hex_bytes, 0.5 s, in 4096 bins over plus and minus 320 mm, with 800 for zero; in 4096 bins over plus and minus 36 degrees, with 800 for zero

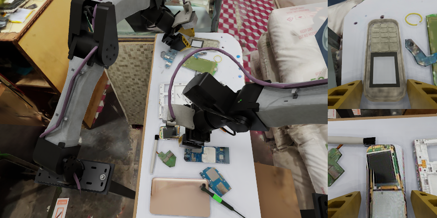R 12 541 215, -54 83 11, 9 -7 99, 56. L 52 528 553, 75 63 -17, -29 8 -95, 50. Camera 552, -7 88 47, 100 8 0

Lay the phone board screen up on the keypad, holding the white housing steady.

7D77FC83580B7F27FB64680080080080080080084B
